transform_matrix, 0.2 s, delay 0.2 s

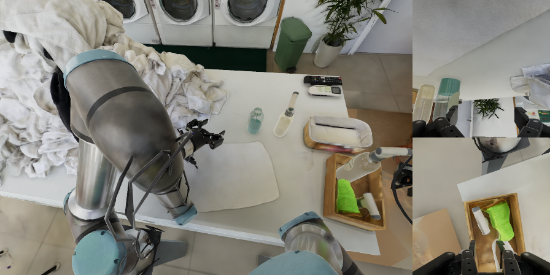R 280 -460 209, 0 0 -100, 34 94 0, 34. L 486 81 98, 76 -48 -45, 53 85 0, 84. Camera 76 7 767, 46 14 -87, 15 -99 -7
right matrix: -0.942 0.337 0.001 0.280 0.337 0.942 0.000 -0.460 -0.001 0.000 -1.000 0.209; gripper: 0.034
left matrix: -0.376 0.533 0.758 0.486 0.239 0.846 -0.476 0.081 -0.895 0.002 -0.446 0.098; gripper: 0.084

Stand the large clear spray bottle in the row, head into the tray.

right matrix: -0.433 0.901 0.001 0.346 0.901 0.433 -0.002 -0.455 -0.002 0.000 -1.000 0.296; gripper: 0.042
left matrix: -0.374 0.534 0.758 0.486 0.240 0.846 -0.477 0.081 -0.896 0.003 -0.445 0.098
